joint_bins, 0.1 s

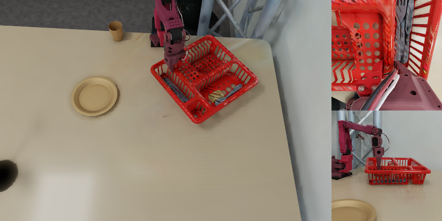R joints -16 -7 18 75 114, 180 47 65, 5 0 -100, 59 -81 3, 18. Camera 694 11 740, -45 0 -89, 0 100 0

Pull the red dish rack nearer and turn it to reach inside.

122 111 144 129 112 9
